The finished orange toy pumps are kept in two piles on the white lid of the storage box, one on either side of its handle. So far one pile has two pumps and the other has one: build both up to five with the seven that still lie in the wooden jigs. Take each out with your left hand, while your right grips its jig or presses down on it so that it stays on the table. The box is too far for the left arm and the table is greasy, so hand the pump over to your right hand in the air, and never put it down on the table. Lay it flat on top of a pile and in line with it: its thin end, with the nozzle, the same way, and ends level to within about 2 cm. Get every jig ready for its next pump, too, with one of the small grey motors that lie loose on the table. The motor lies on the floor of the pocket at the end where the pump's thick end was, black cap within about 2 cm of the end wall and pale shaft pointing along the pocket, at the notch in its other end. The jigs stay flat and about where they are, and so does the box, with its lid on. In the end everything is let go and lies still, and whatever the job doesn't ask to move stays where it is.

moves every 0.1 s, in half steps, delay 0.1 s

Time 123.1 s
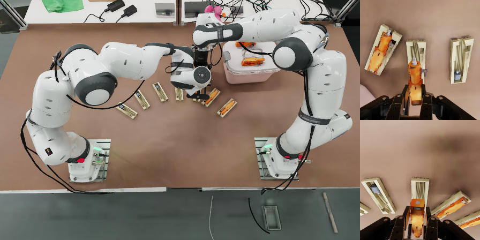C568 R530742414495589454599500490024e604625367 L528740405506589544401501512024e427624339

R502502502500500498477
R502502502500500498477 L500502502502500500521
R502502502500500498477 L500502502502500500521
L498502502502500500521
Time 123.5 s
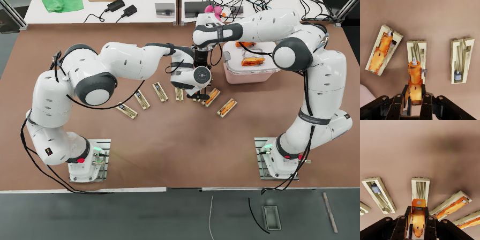C568 R530742414496588454599500490024e604625367 L528740405506589544401501512031e427624339

L498500502502500500513
R500502504 L499482492
R500502504 L497462484
R500502506 L494446477
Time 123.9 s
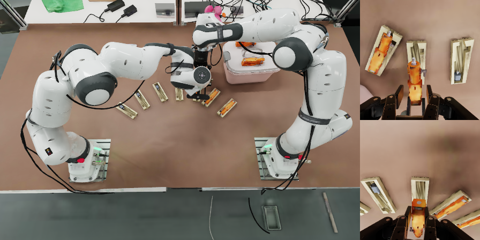C568 R530742413496588453599499490024e604625367 L528740405506589545401501512044e427623339

R500502506 L490434469
R505500514502492500490 L462452493496488498500
R510498523502484500490 L438474519490478493500
R526474548502462500490 L395494560481460486500
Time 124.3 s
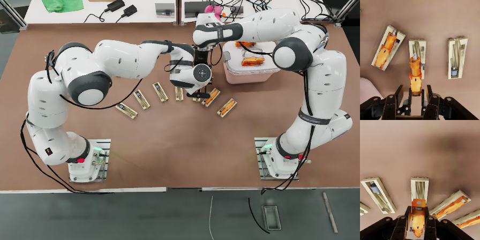C568 R531742414497589454600499491024e604625367 L526732404506590544400503508044e423619339

R537454569500442502490 L360502595476446478500
R541412589500430504490 L345502612476438474518
R540382599500426506490 L341496614476436474518
R541366597500426506490 L347494605478436476517
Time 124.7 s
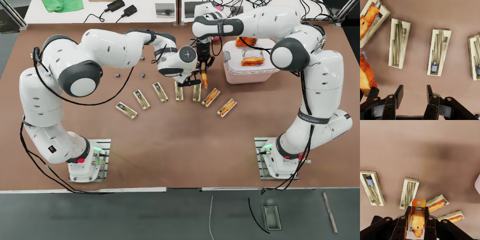C568 R539730424512588455598498521024e603628369 L504734421503594533403510478057e415615343

R539360589500426506490 L358490593478436478505
R543372572500426506490 L367490590479438480500
R548384556500426506490 L369492590479438482500
R559418537500426504490 L368494594479438486500
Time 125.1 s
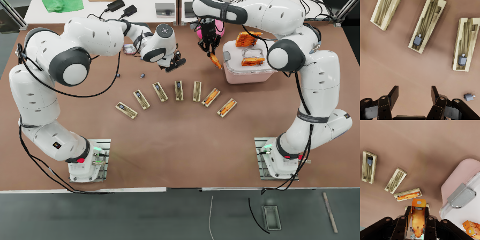C568 R549707435525589461584500555024e602629369 L481733438503597523418515445062e405613349

R570442524500426504490 L364494596477438490500
R588472503500424502490 L368494602477436492500
R606492484500424502490 L373498609479436492500
R623504463502424504490 L379526615478436494500
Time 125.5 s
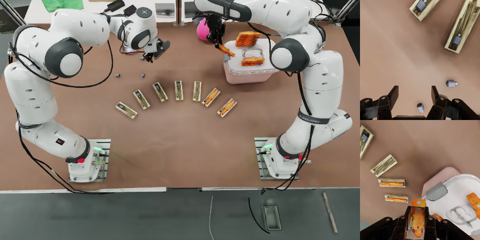C568 R559700441536589472560501580024e606623365 L456732451501599512441510420062e398615355

R639506447502422502490 L383556617480434496500
R647506435502422502490 L403590607482442499500
R650504429504422500490 L424612596484450499500
R644510431504424500490 L463618569490466499500
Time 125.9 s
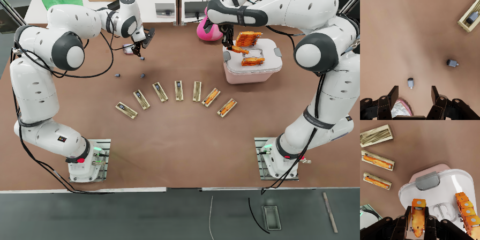C568 R577701437541590486528502596024e616607352 L436741465500600502467502406062e395622364

R637516434506426500490 L492612548494478500500
R611520444504438500490 L516588527498490500500
R588520455504452500490 L527562518
R550516470504470500490 L525532518
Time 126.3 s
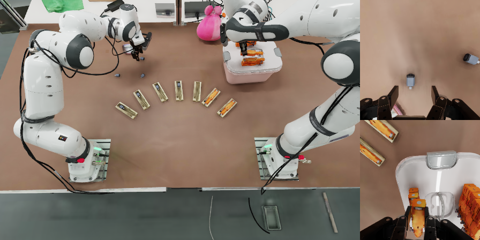C568 R594704430543590499499502600024e623597337 L433757468499600498473498404062e396632371

R523514486504482500490 L521512518e501518510
R506508498504488502490 L517506517
R498506506502492502490 L515508519
R498506506502492502490 L509508519
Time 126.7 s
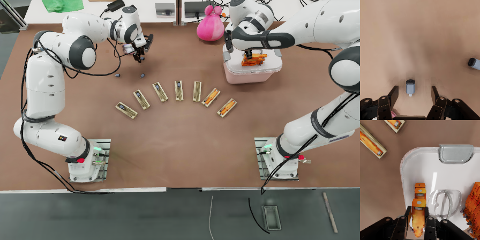C568 R597705427543590501495501600024e624595331 L435758468500600498474498404062e396634372

R500510506502492502490 L506508521
R500512506502492502490 L506508521
R500514506502492502490 L506508521
R500510506502492502490 L506508521
R499508508502492500490 L505508518
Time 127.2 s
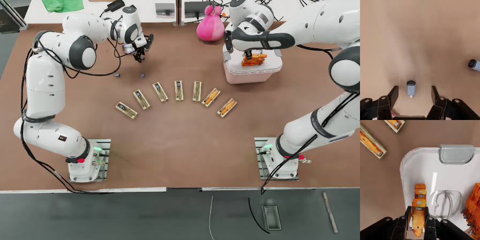C568 R597706427543590501495501600024e624595331 L436758469500600498475499403062e396634373

R499506508502492500490 L501506514
R499506508502492502490 L499502508
R498506506502494502490
R500504504
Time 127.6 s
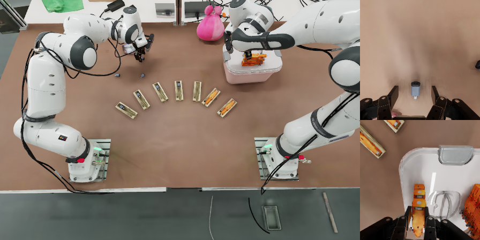C568 R596707428543590503493500600024e624595331 L436759471500600500475500403062e396636374

hold
L500498496
L500498496
L498498496
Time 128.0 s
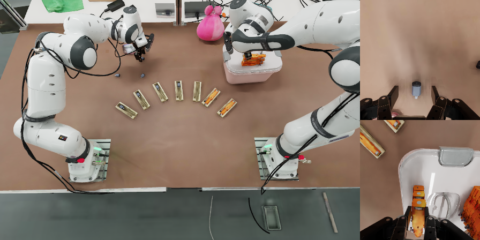C568 R596707428543590504491500600024e624595331 L436759471500600500475500403062e396636374

L498498496
L498498496
L498498496
L498498496
L498498496
L498498496
L498498496
L498498496
L498498496
L498498496
L498498496
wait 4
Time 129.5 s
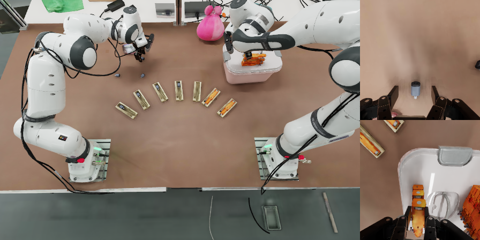C568 R596707428543590504491500600024e624595331 L436759470500600500475500403062e396635374

hold
hold
hold
R502506496 L500506502500504500476
R504510496 L500512502500508500476
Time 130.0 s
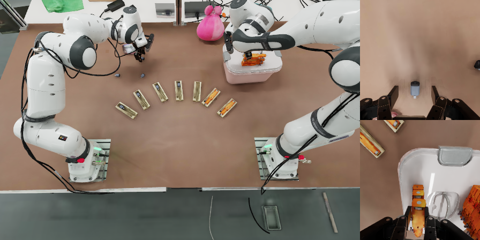C568 R596707428543590504491500600024e624595331 L436759470500600500475500403062e396635373

R502512496 L500516502500506500477
R502514500 L502518502500506500492
R500516502 L504518504
R500516504 L504516506
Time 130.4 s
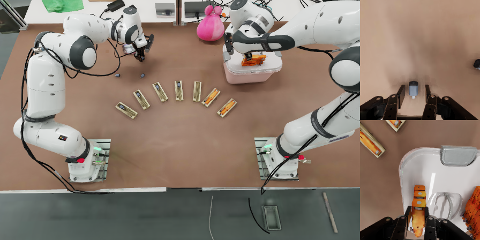C568 R597708427543590503491500600024e624595331 L435760469499600499474499403038e396635373

R498514504 L505514508
R498512506 L505512510
R498508506 L505512510502504498462
R498506506 L505512510502504498462
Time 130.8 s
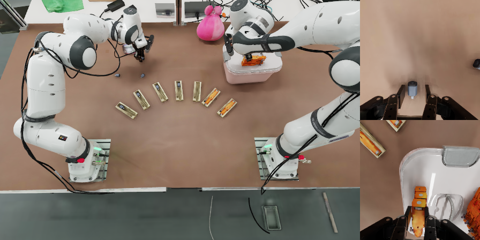C568 R597709427542591503491500600024e624595331 L435760469499600499474499403037e396635373

R497506508502502498529 L505510508502504498463
R497506508502502498529 L505508508500504498479
R498506506500502500529 L504502506500502498483
R496506504500502500520 L504500506500502498483
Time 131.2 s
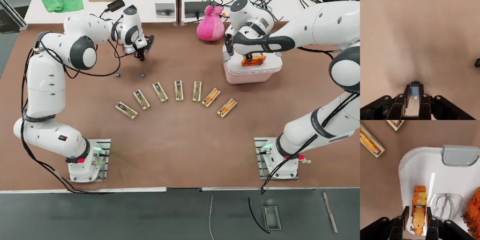C568 R597709427543590504491500600044e624595331 L435760470499600500472499404017e396635374

R496492504500502500508 L504478506500500498483
R496478504 L504456506
R496442504 L510422501500496498490
R496410502 L515390493498492500490
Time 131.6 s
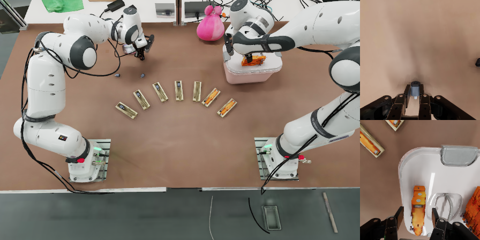C568 R597708428543590505491499600053e624595331 L436758471500600501472501404017e396634373

R498402496 L551392462496472500490
R497406490 L585406436496450500490
R493440481494498502500 L630446404496428500490
R492472477492498503500 L658480380494414500490
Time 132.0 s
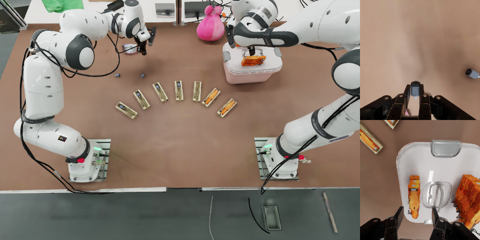C568 R598696431544589507492496600053e625594328 L447745468500600503489503401017e400630368

R490492477492498503500 L662496372494408500490
R490500477490498503500 L654496380494406500490
R490500477490498503500 L643488391496406498490
R490500477490498503500 L636486400496406498490
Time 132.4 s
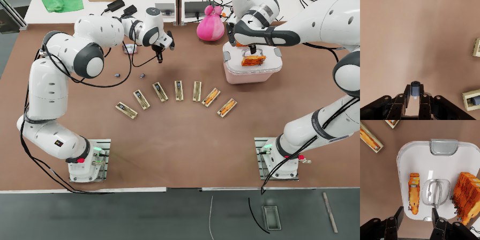C568 R598695431544589507492496600053e625594327 L474747450499600502533502406017e411629361

R490498477492498503500 L636486404496408498490
R490498477492498503500 L639486408496408498490
R491498481492498503500 L645488411496408498490
R495496488 L649492411496408500490
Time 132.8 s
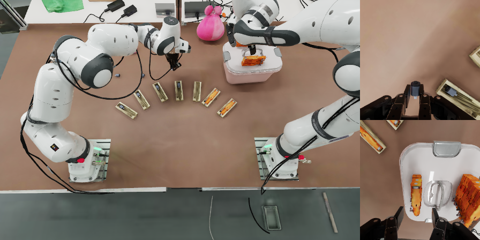C568 R597696429544590505492498600053e625594327 L493746436500600502567502426017e420629355

R498494494 L653504414494408500490
R500492498 L655514416494410500490
R500492500 L640524427496418500490
R500492500 L627530438496426500490
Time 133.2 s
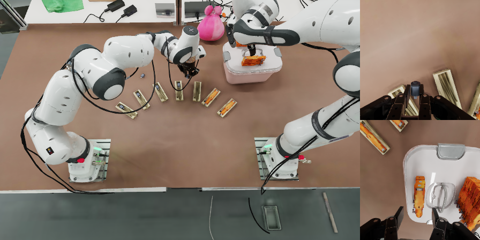C568 R597696428543590503491501600053e625594327 L518748420500600502594501467018e431637348

R502496502 L587530461496446500490
L556528480496464500490
L522518500494480500490
L501506508494490500490
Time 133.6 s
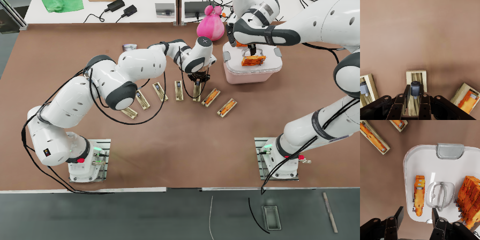C568 R597695428543590504491500600053e625594326 L529754414500600502599501485018e438646346

L495496508494494500490
L496490502494494500490
L500494498494494498490
L500500496494494498490
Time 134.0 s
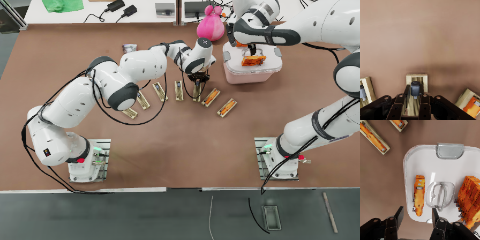C568 R597695428543590504491500600053e625594326 L528755416499600503599501486018e438648346

L502500496492494497490
L502498496494494498490
L502494498494494498490
L504490498494496498490
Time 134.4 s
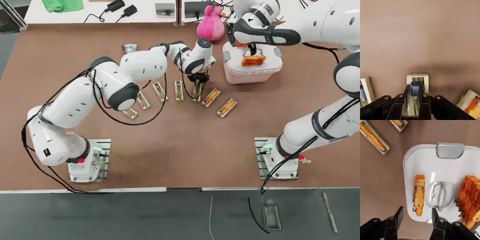C568 R597695428543590503491500600053e625594326 L528757415499600502599502486018e438648347

L504490498494496498490
L504490498494496498490
L502490498494496498490
L500494498
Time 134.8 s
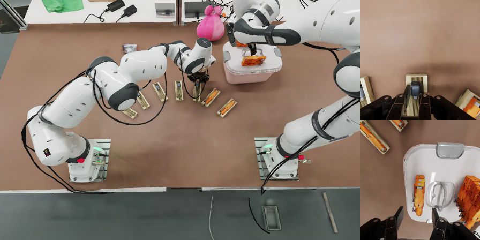C568 R597695428543590503491500600053e625594326 L529756415500600501599500488018e438648347

L500496498
hold
hold
hold
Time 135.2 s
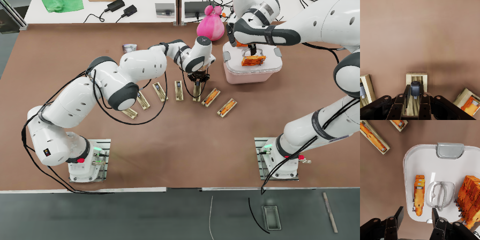C568 R597695428543590503491500600053e625594326 L529755415500600500599500488018e438648347

hold
hold
hold
hold
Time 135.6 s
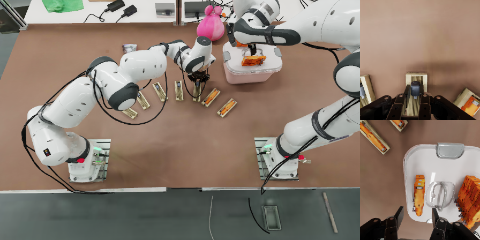C568 R597695428543590503491500600053e625594326 L529755415500600500599500488018e438648347

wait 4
R498480500 L504502496
R498464500 L510504495
R500466500 L510510495
R502474496 L508514495
R501484492500500500526 L506514494
R497490486498498502526 L506510494
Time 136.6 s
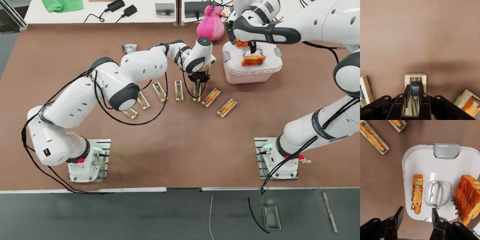C568 R596693429543590504491500600053e625594327 L529757415500600499599500488018e439650347

R490490479494492504525 L506504494
R484490475491488507513 L506500494
R480488472491484507500 L506500494500500500514
R478486472491484509500 L506500494500500500512
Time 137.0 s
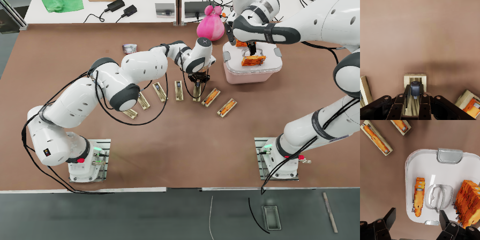C568 R593693427540592502485504599078e625594326 L529757415500600499599500488018e439650347

R478486470493484510500 L504500494500500500512
R478486470493484510500 L504500494500500500505
R480488470495484510500 L502496496
R480490470495484510500 L500490498
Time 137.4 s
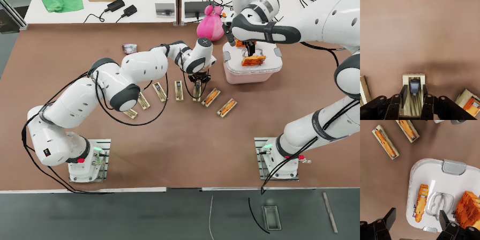C568 R589693425535594501477508597078e625593325 L530757415500600500599500487029e439650347

R482490471495484512500 L500462500
R482492471495482512500 L498436500
R482492471495482512500 L498434496502510500540
R482492469497484512500 L496440494504520498540
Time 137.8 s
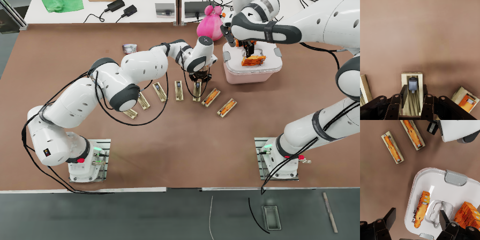C568 R584692422530595499468511594078e625593323 L532752415501600500599499487030e439649347

R482494469497484512500 L499464486510556497540
R484494469497484512500 L500488478514586495531
R484494469497484512500 L502500472522610496519
R484494471497484512500 L502502468526622496506
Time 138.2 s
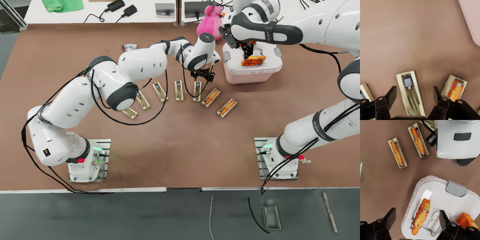C568 R580692419525597498459512590078e625593321 L535749414505600504588497452073e438645345

R484494471497484514500 L501496466528624498500
R484494471497484514500 L498490468530624500500
R484492471497484514500 L496484470532622502500
R484492471499486514500 L496484470534622503500
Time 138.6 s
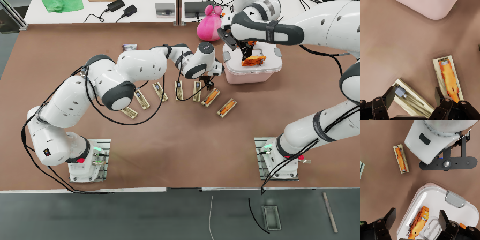C568 R576692416519598496451513586078e626592320 L540750410512599512542506409074e437641344

R482494471499486514500 L498484470538622507500
R482494471499486514500 L498486468539620509500
R484496471499484514500 L501486464541620511500
R484496471499484514500 L503486462541618513500
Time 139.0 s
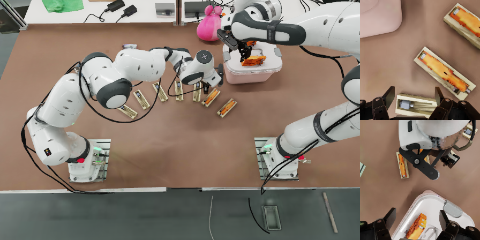C568 R572692413512599495443511582078e626592318 L543750407519596522482525405074e435637343

R484514471499486514500 L503486462543618515500
R484532471499486514500 L503484462545618518500
R484576469499486514500 L503484462547616520500
R484612469497486514500 L505484460548616522500
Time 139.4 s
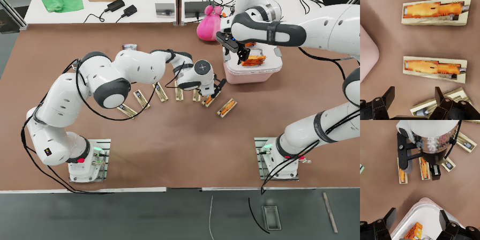C568 R568696410505600494436508576078e626592318 L546750403525592530431539440074e435636343

R484640469497486514500 L505484458550614526500
R482656473497486516500 L508484454554612528500
R478658476495486516500 L508484452556612530500
R478654478495488516500 L508486452558610533500e495476482
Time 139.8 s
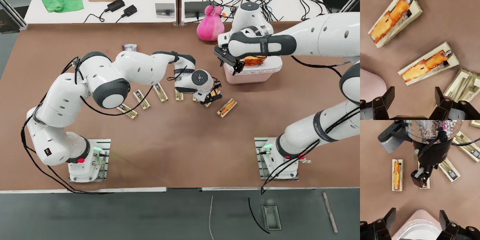C568 R565718406498600493430504571078e624593323 L550749400532587538407536498074e435635342

R477648480495488514500 L508486454558606535500e498478480
R477644482497490514500 L507488456558602535500
R483632487497492510500 L503496460550586530500
R487620489497494508500 L501506464542570525500
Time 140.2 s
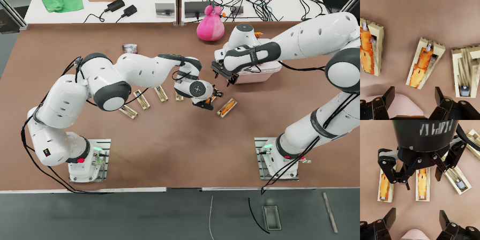C568 R562740404493599490425501566078e620597336 L553749396538581545415512551074e436635340

R491608491 L496518468525544516500
R491602491500500502500 L494528473513526509500
R492580493 L492534477504514504500
R494562494 L493536483500510500500
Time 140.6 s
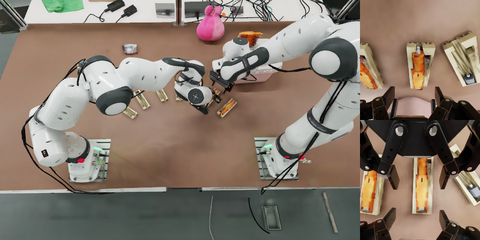C568 R560756402490599489425500566078e617603346 L552752394539579548423500563074e438636337

R496534498 L495530484498508498500
R498512504 L499522486498508498500
R499500508 L503512484498506496500
R499498508 L505504482500506496500
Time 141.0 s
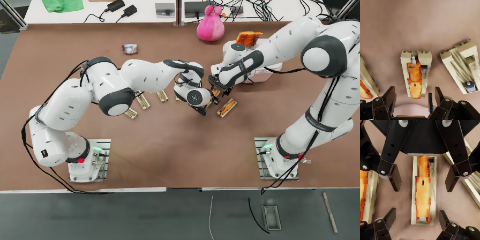C568 R560761401490599488425500566078e615606350 L551756395538580547423499564074e439638338

R502498504 L505500482500506496500
R502498502 L505498482500506496500
L503500482500506496500
L501500486
